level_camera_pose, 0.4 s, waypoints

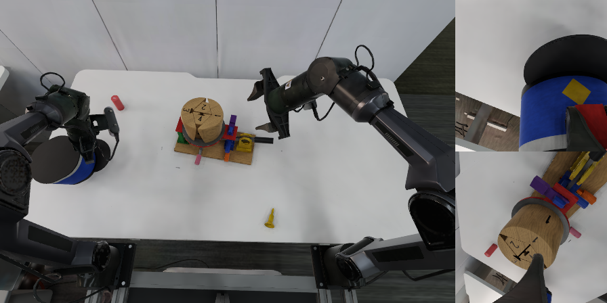R 86 486 353, -46 85 26, 28 41 -87, 71. L -407 612 315, -34 94 2, 41 16 -90, 22. Camera 765, 2 90 44, 100 -2 0
R522622338454585526528541413071 L398653329466594502541516410022

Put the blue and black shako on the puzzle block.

L399648328474597499571519432000
